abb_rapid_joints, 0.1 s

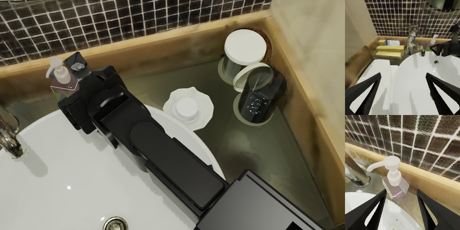R joints -45 -8 27 -36 -13 -2 17, 686 27 77, 84 32 -44, 36 -93 2, 69. L joints -1 -6 2 114 6 1 -43, 442 241 160, 93 2 -36, 2 -100 0, 99. Camera 315 -12 622, 42 -16 -89, -36 -93 0
T_ROB_R: MoveAbsJ [-45.1,-8.0,27.1,-36.0,-12.8,-1.8,16.9], vmax, fine, tool0;
T_ROB_R: g_MoveTo 68.6;
T_ROB_L: MoveAbsJ [-1.3,-6.1,2.1,113.7,6.1,0.9,-43.3], vmax, fine, tool0;
T_ROB_L: g_MoveTo 99.3;

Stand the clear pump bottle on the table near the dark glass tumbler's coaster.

T_ROB_R: MoveAbsJ [-51.6,-12.1,26.8,-20.4,-13.9,0.0,9.6], vmax, fine, tool0;
T_ROB_R: g_MoveTo 67.8;
